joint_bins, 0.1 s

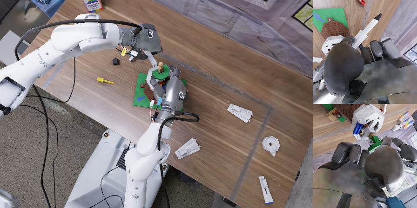R joints -59 2 -24 -131 -66 -42 33, 565 -21 260, 41 64 -65, -85 53 -1, 59, tips -43 -134 239, -43 -208 241, -13 -152 139, 9 -147 136, 26 -157 126. L joints 7 35 41 -98 43 -14 -58, 620 62 247, 11 11 -99, 87 -49 4, 13, tips -32 147 234, -33 169 234, -12 143 142, 9 141 144, 23 151 131. Camera 318 -134 956, 20 11 -97, 48 -88 0

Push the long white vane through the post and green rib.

128 128 128 128 128 128 128 44 128 128 128 128 128 128 128 128 128 128 128 128 128 128 128 128 127 128 127 129 130 127 0 128 128 128 128 128 128 128 128 128 128 128 128 128 128 128
